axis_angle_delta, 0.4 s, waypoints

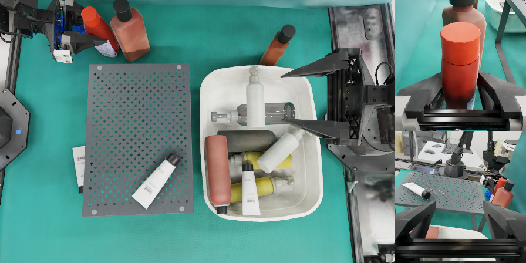R 6 -183 281, 2 100 -7, 98 0 18, 65. L 222 189 98, 2 -97 -25, -100 -2 0, 34. Camera -127 -8 691, 18 -5 -98, 0 -100 5

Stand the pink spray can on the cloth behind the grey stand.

right position: -3.2 1.7 -1.9; rotation: -0.63 -0.66 0.42 18.8
left position: -0.2 1.0 0.1; rotation: 0.98 -0.08 -0.16 0.5; gripper: 5.0
